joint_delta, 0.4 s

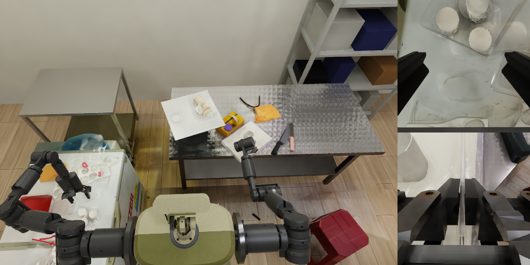R joints -54 92 88 -57 -34 69 57, 656 -438 65, 43 -48 -76, -75 -66 0, 5. L joints -124 -26 138 -78 103 -90 -22, 310 602 128, -27 -8 -96, -26 96 0, 76. Camera -172 -39 1461, 57 -2 -82, -3 -100 0

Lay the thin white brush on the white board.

R478489479294564637363498 L500500500500500500500502
